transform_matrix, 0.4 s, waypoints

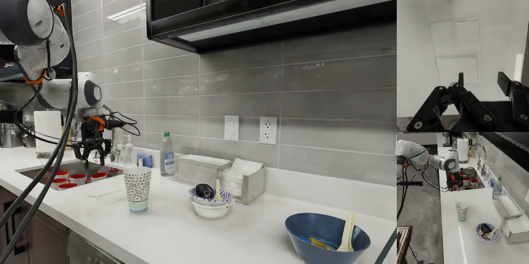R 488 444 130, 2 -1 -100, -100 -7 -2, 60. Camera 108 -441 353, 74 67 -11, 67 -74 0
matrix: 0.070 -0.997 0.025 0.488 -0.997 -0.071 -0.014 0.444 0.015 -0.024 -1.000 0.130; gripper: 0.060

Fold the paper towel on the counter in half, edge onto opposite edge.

matrix: 0.079 -0.997 -0.001 0.483 -0.997 -0.079 0.005 0.441 -0.005 0.000 -1.000 0.128
